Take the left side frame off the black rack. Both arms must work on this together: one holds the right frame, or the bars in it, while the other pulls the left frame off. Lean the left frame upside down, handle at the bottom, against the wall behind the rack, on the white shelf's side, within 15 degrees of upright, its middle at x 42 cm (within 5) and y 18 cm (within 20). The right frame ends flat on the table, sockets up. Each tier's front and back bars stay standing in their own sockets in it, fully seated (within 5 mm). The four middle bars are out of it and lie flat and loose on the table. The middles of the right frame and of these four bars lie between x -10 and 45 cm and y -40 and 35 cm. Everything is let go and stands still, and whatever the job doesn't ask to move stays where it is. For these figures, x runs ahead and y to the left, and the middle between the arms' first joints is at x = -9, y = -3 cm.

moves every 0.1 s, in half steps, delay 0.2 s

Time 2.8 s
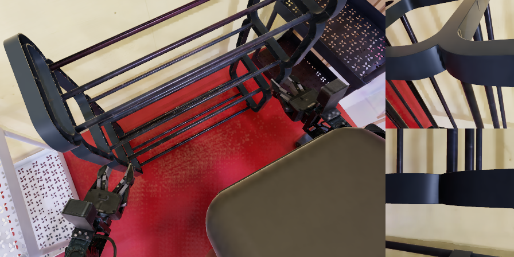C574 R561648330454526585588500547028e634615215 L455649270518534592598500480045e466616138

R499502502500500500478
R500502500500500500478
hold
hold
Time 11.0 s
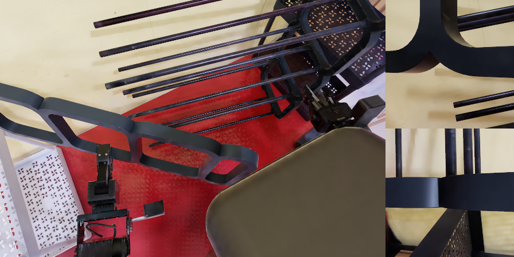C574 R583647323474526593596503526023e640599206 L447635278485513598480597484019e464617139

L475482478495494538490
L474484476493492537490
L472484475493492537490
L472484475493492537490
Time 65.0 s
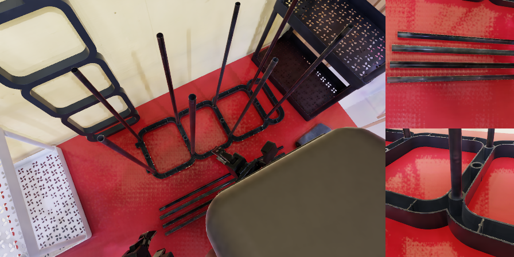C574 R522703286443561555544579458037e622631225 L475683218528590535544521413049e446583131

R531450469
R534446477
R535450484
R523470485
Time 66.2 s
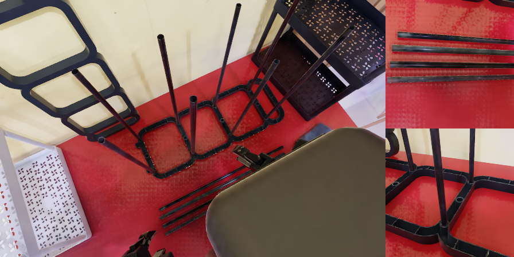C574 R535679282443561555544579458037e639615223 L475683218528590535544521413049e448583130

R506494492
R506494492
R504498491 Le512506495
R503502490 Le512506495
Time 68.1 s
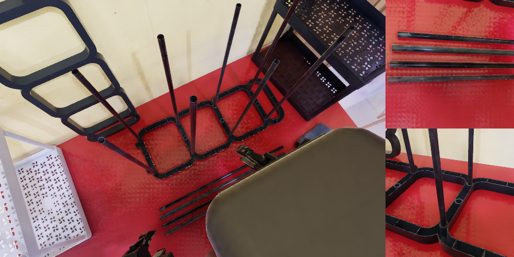C574 R537677281443562554544579457037e642612224 L475683218528590535544520413049e449584130

hold
hold
hold
hold
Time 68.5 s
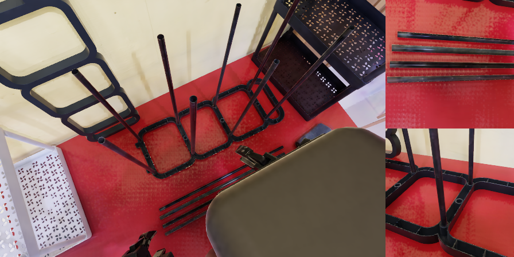C574 R537677281443562554545579457037e642612224 L475683218528590535544520413049e449584130

hold
hold
hold
hold
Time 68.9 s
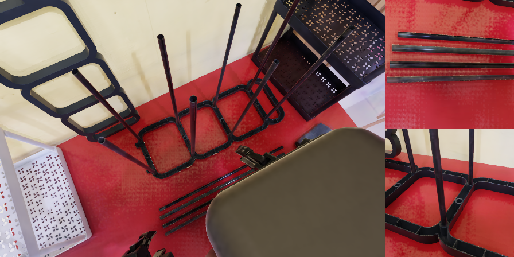C574 R537677281443562554545579457037e642612224 L475683218528590535544520413049e449584130

done
